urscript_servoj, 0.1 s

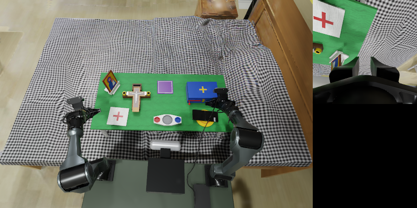R joints -7 100 -50 42 8 -50, 425 -329 386, 65 0 -76, -4 100 -4, 34. L joints 21 68 -42 2 39 0, 262 397 460, 49 18 -85, -34 94 0, 21. Camera -138 21 1347, 47 1 -88, 5 -100 2
servoj([-0.1272, 1.7481, -0.8720, 0.7267, 0.1398, -0.8685]) # right
rq_move(155) # right
servoj([0.3578, 1.1786, -0.7299, 0.0327, 0.6798, -0.0058]) # left
rq_move(192) # left

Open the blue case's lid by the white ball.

servoj([-0.1790, 1.8106, -0.9190, 0.7191, 0.2033, -0.8907]) # right
rq_move(154) # right
rq_move(189) # left
